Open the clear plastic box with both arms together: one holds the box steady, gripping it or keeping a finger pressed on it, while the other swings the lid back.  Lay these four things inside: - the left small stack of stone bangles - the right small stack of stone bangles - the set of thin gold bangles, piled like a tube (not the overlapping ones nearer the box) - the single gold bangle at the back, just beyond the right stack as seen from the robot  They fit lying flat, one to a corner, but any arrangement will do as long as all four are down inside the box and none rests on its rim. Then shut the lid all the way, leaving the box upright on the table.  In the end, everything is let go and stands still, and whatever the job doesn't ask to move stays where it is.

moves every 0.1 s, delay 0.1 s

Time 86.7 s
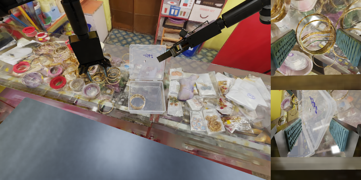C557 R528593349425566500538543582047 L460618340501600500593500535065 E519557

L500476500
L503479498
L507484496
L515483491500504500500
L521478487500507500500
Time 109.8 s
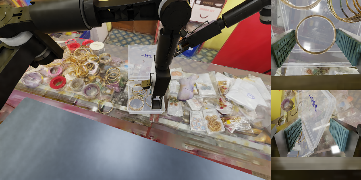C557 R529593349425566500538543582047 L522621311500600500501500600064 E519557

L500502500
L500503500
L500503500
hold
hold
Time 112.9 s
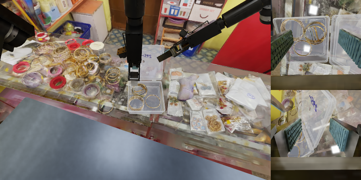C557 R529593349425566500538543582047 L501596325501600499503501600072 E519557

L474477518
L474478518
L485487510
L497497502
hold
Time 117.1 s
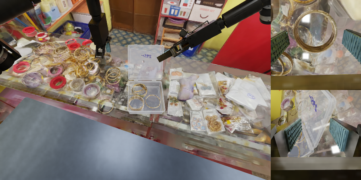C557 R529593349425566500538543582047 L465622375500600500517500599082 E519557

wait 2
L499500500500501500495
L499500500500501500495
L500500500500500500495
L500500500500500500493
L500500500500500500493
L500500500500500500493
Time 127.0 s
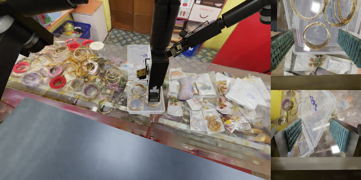C557 R529593349425566500538543582047 L515605311501600499500501600071 E519557

L460472501
L459472501
L459472501
L463474501
L468477502
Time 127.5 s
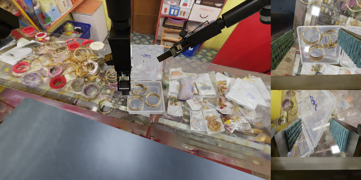C557 R529593349425566500538543582047 L494590311500600499500501600071 E519557

L483488501
L496497500
hold
hold
hold
R497498495503499500526
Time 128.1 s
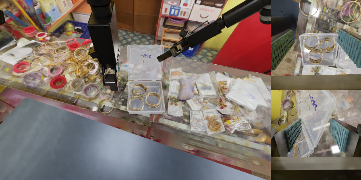C557 R529593349425566500538543582047 L487585312501600499499501600071 E519557

R495495491506498500526
R496494491507498500519
R497494492506499500500
R496494491506499500500
R496494490507498499500
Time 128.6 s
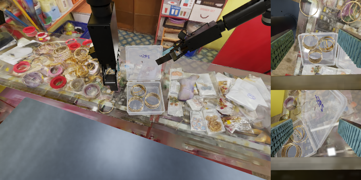C557 R525591344425566504535535587073 L487585311501600499499501600071 E519557

R496494491507498499500
R496495492506499500500
R499497490507499500500
R501498488509498499500
R502498489509498499500
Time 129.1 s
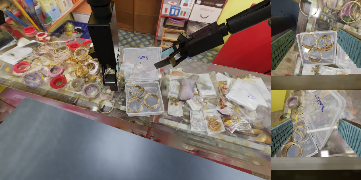C557 R523588338425566510532523592073 L487585311501600499499501600071 E519557

R502499489508499500500
R502499488508499500500
R503498489508499499500
R503500488505497498500
R503503487503496497500
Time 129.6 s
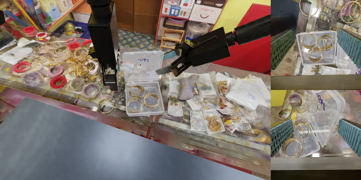C557 R524588332426564517529508595073 L487585311501600499499501600071 E519557

R502504487503496497500
R502503487503495498500
R502503486503495498500
R502504486502496497500
R501503492501498498500
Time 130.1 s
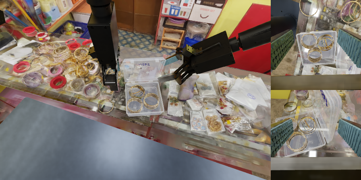C557 R525589324427567515521501598073 L487585311501600499499501600071 E519557

R502504493501497498500
R503507490500495497500
R503509488499494496500
R501506492499496497500
R501506492500496497500
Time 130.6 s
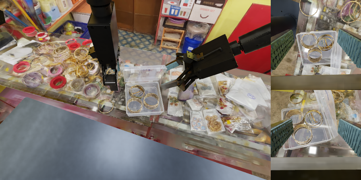C557 R526592320430571510514500599073 L487585311501600499499501600071 E519557

R502508490500495497500
R502509489499495497500
R502506492499496497500
R503508498500501498500
R504512500500505497500
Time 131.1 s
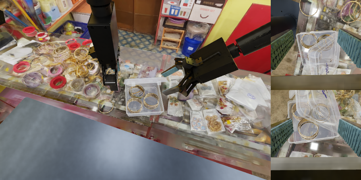C557 R527595315433574504507500600073 L487585311501600499499501600071 E519557

R505514500499506497500
R505514502500505497500
R503510501500504498500
R503510501500504498500
R505513501500505497500
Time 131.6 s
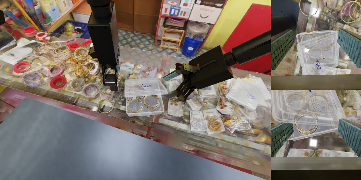C557 R529602315438578510516500599073 L487585311501600499499501600071 E519557

R505514501499505497500
R504512501499505498500
R504511501500505498500
R504509498500503498500
R504506495500503498500
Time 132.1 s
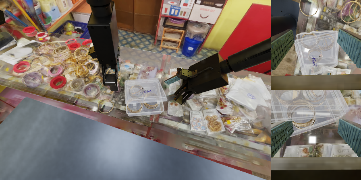C557 R531608316443581515525500597073 L487585311501600499499501600071 E519557

R503505494500503498500
R503505495
R503505496499502499500
R503504497
R501503497
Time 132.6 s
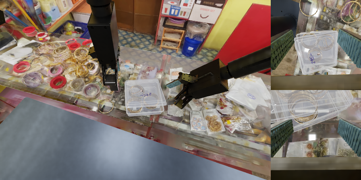C557 R533610313445582516529500596073 L487585311501600499499501600071 E519557

R502503498500501499500
R502504498500502498500
R502504498
R502503498
R502503499499501499500
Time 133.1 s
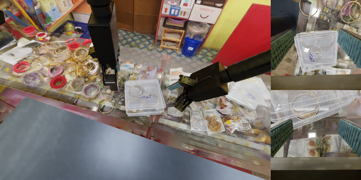C557 R534612312447583517531500595073 L487585311501600499499501600071 E519557

R501503499
R501503499
R501503499500501499500
R501502498
R501502499
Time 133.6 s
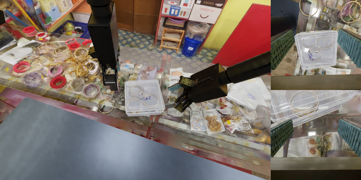C557 R534613311449584518532500595073 L487585311501600499499501600071 E519557

R501502499500501499500
R501502499
R501502499
R502502499499500499500
R502503499
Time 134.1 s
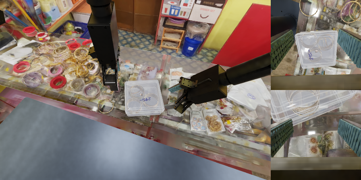C557 R535614311450585518533500594073 L487585311501600499499501600071 E519557

R501503499499500498500
R501502499
R501501500
hold
hold
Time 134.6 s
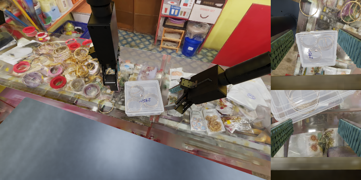C557 R536615311452586517534500594073 L487585311501600499499501600071 E519557

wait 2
R504501500
R508501500
R510495499499500496500
R512490499498500494500
R512477500497500490500
R512464500495500486500
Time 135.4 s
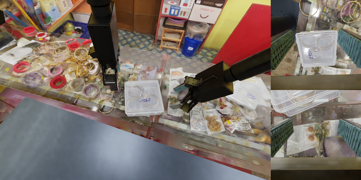C557 R541612310458590515534500594073 L487585311501600499499501600071 E519557

R510457500495499485500
R509454499495499485500
R504474500497500491500
R499494500
hold
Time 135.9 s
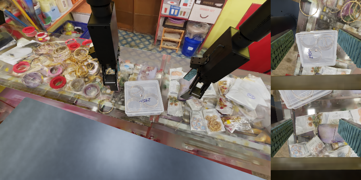C557 R545594310479597508534500594073 L487585311501600499499501600071 E519557

hold
hold
hold
hold
hold
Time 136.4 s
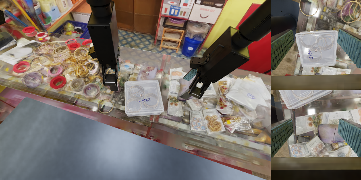C557 R545594310479597508534500594073 L487585311501600499499501600071 E519557

hold
hold
hold
hold
hold
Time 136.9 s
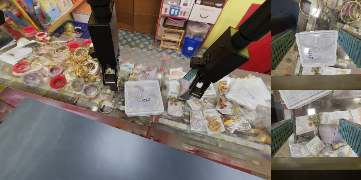C557 R545594310479597508534500594073 L487585311501600499499501600071 E519557

hold
hold
hold
hold
hold
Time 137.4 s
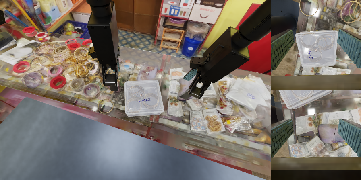C557 R545594310479597508534500594073 L487585311501600499499501600071 E519557

done
